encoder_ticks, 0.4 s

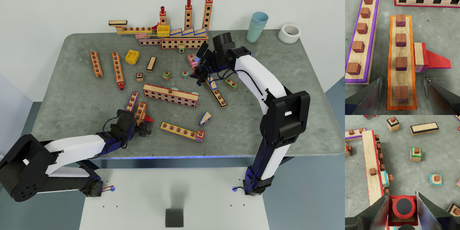R joints 18 104 90 -41 -28 -37, 426 -90 174, 33 59 -74, 89 -46 3, 31. L joints -38 74 20 8 -19 -17, 269 158 27, 69 -16 -71, -22 -97 0, 52. Camera -125 -9 823, 48 1 -88, -1 -100 -1
2249,3228,3077,1584,1731,1625,31,1610,2888,2276,2136,1837,1852,52

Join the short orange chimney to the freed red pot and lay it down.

2249,3228,3077,1584,1731,1625,0,1617,2912,2278,2161,1841,1857,48
